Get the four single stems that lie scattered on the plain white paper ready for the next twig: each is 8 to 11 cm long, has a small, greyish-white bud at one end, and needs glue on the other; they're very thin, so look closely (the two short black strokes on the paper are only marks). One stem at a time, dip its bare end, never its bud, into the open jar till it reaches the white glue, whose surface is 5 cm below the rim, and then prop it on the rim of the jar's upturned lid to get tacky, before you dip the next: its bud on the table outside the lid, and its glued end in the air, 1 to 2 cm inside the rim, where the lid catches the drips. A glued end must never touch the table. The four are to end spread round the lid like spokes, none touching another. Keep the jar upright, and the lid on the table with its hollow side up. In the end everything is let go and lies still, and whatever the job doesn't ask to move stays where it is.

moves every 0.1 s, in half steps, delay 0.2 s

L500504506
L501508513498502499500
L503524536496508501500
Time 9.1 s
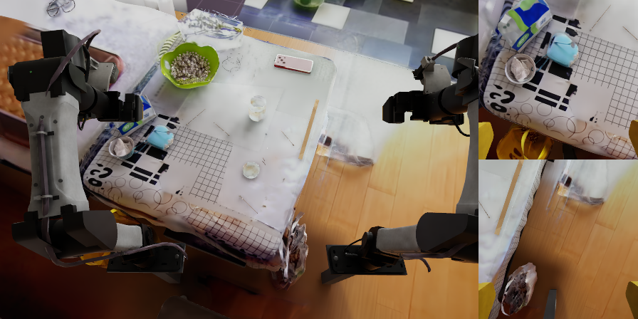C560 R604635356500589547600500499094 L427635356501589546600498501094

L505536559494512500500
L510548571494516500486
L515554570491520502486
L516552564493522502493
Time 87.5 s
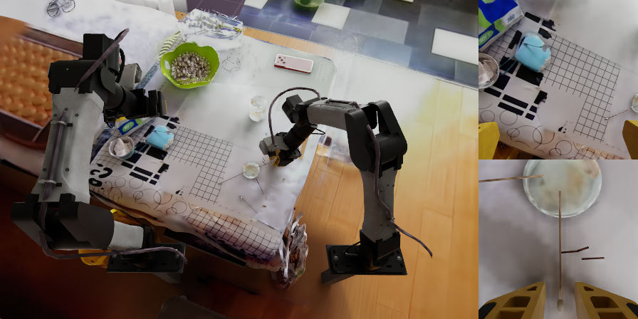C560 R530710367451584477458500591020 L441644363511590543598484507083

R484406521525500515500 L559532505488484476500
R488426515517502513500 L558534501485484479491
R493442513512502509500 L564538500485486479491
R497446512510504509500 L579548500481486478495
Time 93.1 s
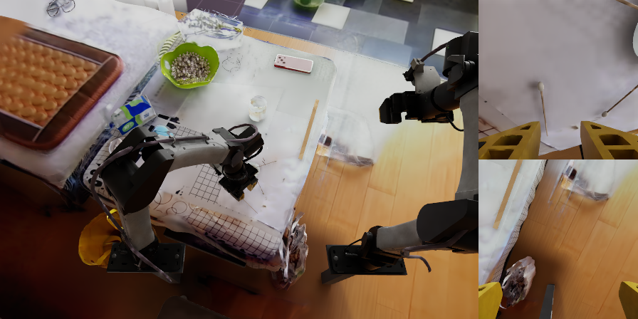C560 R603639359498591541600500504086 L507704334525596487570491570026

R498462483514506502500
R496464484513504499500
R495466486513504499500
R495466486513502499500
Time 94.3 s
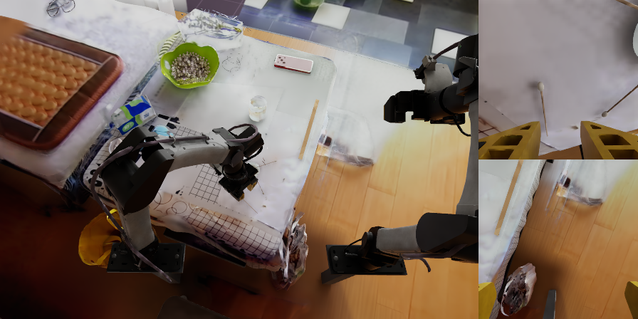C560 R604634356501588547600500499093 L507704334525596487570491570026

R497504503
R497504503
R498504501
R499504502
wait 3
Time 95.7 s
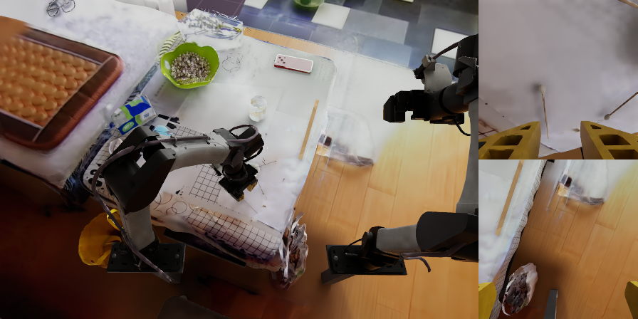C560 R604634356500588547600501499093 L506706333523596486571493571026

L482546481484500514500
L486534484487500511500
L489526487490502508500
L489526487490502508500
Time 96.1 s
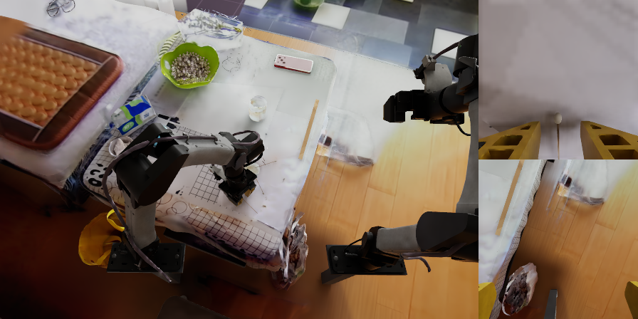C560 R604634356500588547600501499093 L505711332518596481571500571026

L489526487490502508500
L489526487492500508500
L489526487492500506500
L488526484490500508500
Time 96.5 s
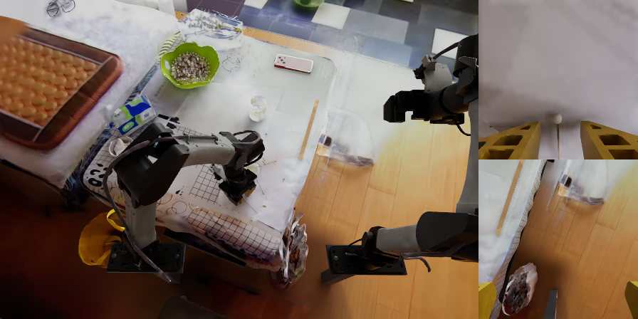C560 R604634356500588547600501499093 L505711332518596481571501571026

L488526484490502508500
L488526484490502508474
L488526484490502508474
L485526486492500508492
L483526487493502511500
L481526487493502511500
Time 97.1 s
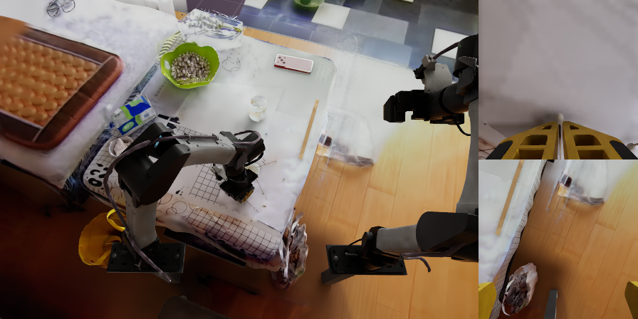C560 R604634356500588547600501499093 L506711332520596479571501571001

L483526487493502511500
L491496494499502502500
L499468502508500494499
L506440508514500485499
L513412514520500478499
L517420521522502481499
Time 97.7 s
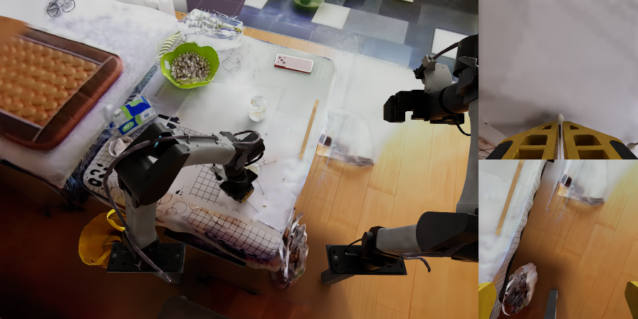C560 R604634356500588547600501499093 L506710332520596480571500571001

L513444522518502488499
L515462539522506495500
L523456560530508496499
L532442583538510496499
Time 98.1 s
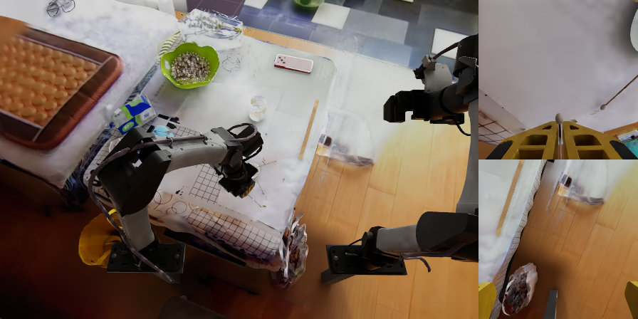C560 R604634356500588547600501499093 L507702333527595487570490570001

L532440591542510497499
L525448585540510498500
L523446593543510503499
L526436606548510505499
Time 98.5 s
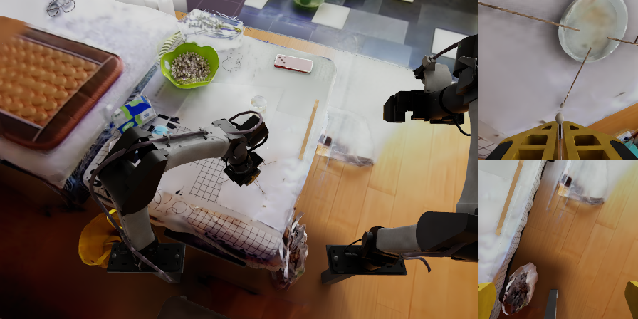C560 R604634356500589546600501499093 L512695344529596503573476564001

L524430612550508505499
L515432609548506506499
L507442597543504509499
L504450600542504513499
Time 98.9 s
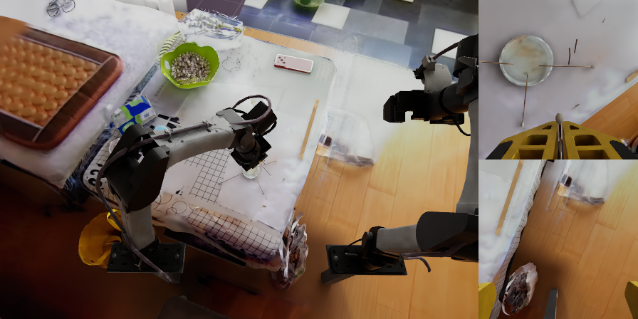C560 R604634356500589546600501499093 L517688357529593522576464553001

L506452603542504515499
L503454598540502515499
L499454599539500518499
L497454605540500521499
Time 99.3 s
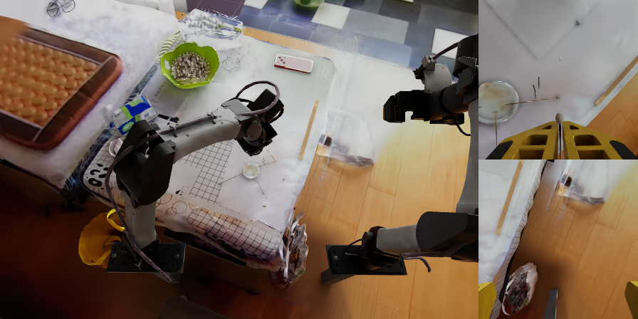C560 R604634356500589546600501499093 L520683370524590537580460545001

L497456597538498520499
L491458597538498522500
L489452603539496525499
L488454592536496522499
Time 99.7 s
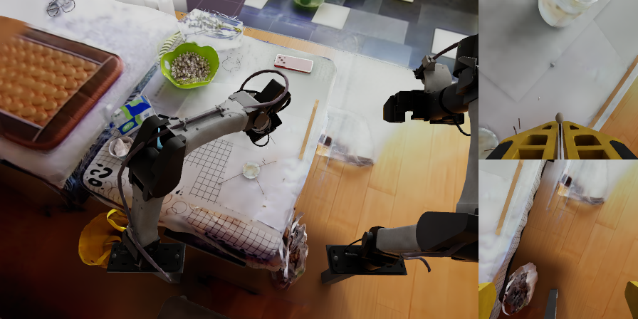C560 R604634356500589546600501499093 L522680381518585549583460538001

L484450593537494524499
L483446597540494529499
L482450584535494526499
L476448585536490528499
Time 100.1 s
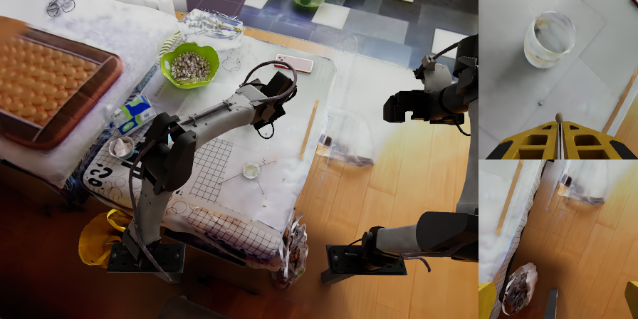C560 R604634356500589546600501499093 L523677393510578562587463533001

L472442590537488531499
L474448576531490525499
L467450570530488529499
L466448567530486529499
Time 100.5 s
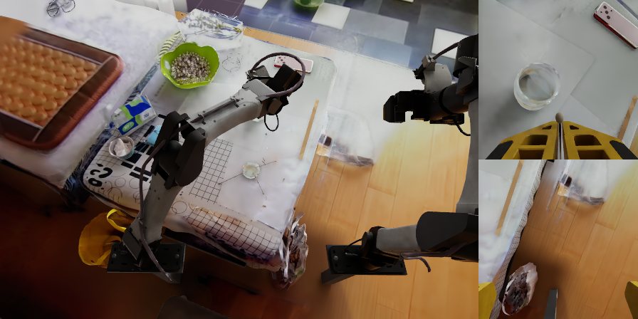C560 R604634356500589546600501499093 L523673404500568574590469529001

L469450564528486526499
L466464557524486527499
L468472551520486526499
L470478544517486523499
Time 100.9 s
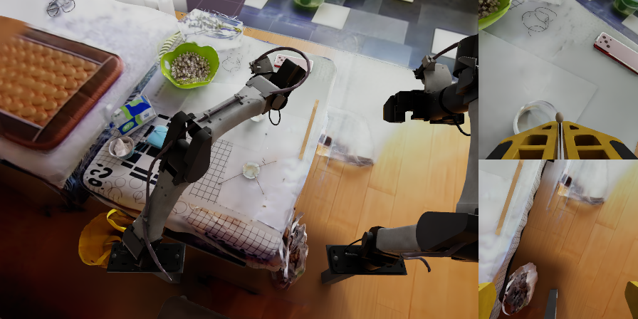C560 R604634356500589546600501499093 L521669413488557581593477529001

L473486532512490518499
L475490522507492512499
L478490521506492510499
L480494522506492508500
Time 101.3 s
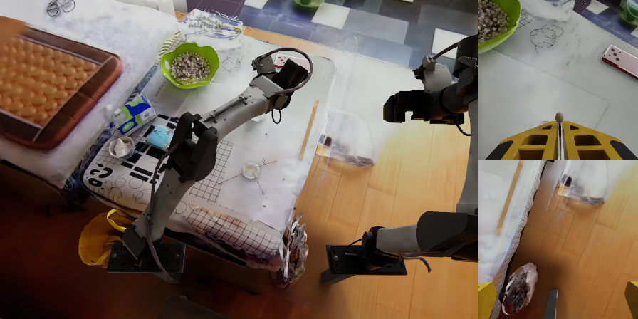C560 R604634356500589546600501499093 L520670417481552583594484531001

L480494520504494507500
L481496516504494507499
L481494516502494507499
L481490516503494505499
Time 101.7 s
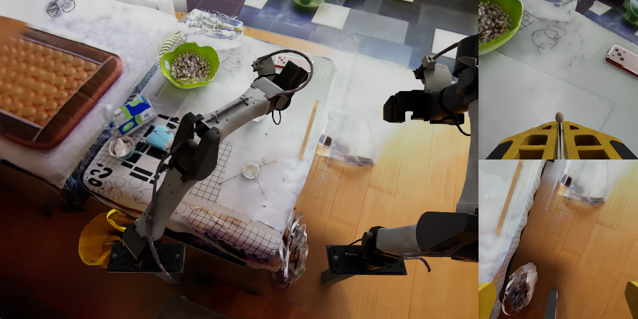C560 R604634356500589546600501499093 L519672417480552583594486532001

L482488514505494505499
L482484514505496503499
L482482514505496503499
L480484511503496503499
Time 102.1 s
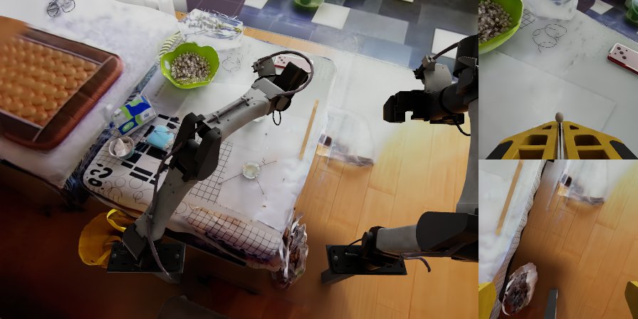C560 R604634356500589546600501499093 L520673418479552583594486532001

L479486511503494505499
L483486510503496503499
L488486507
L497488503
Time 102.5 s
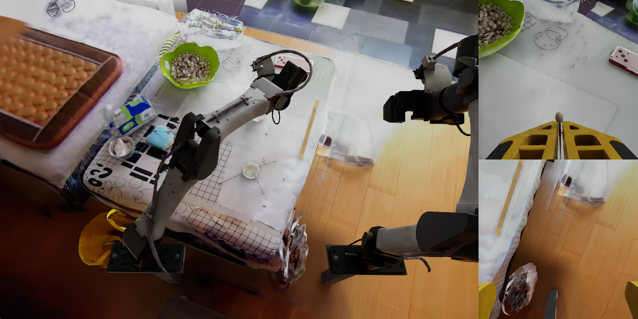C560 R604634356500589546600501499093 L518672419477551583593487533001

L502490501
L502490501
L502490501
L502492501
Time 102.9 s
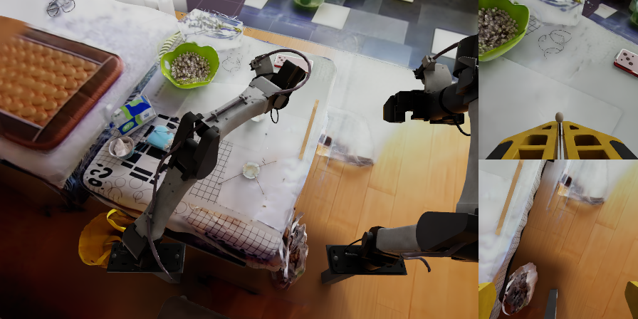C560 R604634356500589546600501499093 L517672420476550583593488534001

L504492499
L502492499
L502492501
L502492499
L502494499
L502494499
L502494499
L502494499
L502494499
L500494500
L500494500
L500494500
L502502501498500501499
L501510502497502505499
L501542502491502510499
L500584500485504519499
L500582500485504519499
L500602500482502520499
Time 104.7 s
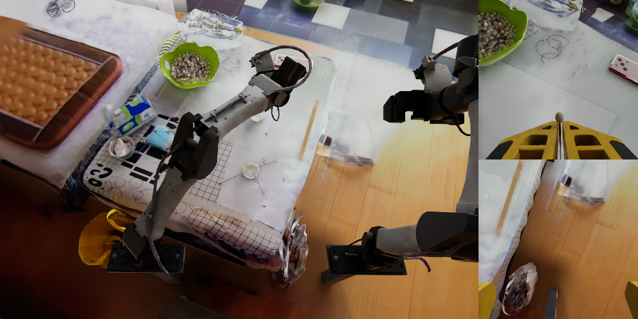C560 R604634356500589546600501499093 L517669420477549584593487533001

L498608499481502518499
L496606499481502518499
L497596497483502516499
L497588495484502514499
